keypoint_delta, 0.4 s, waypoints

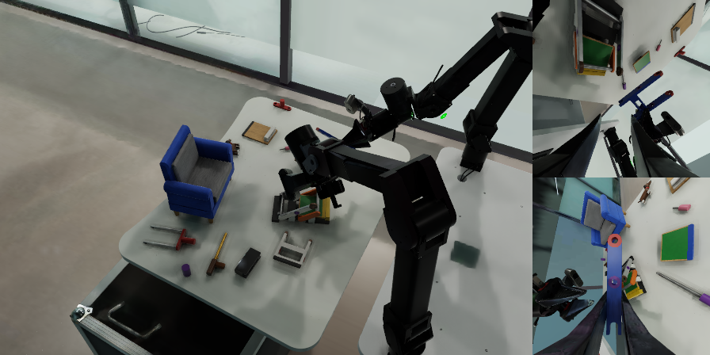R 192 868 882, -86 45 -25, 31 83 46, 18. L 145 853 769, 23 78 58, -30 -51 81, 41. Camera 1024, 0 75 66, 100 0 0

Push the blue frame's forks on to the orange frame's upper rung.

R500500500505515508494485492 L501488547492529473530490490
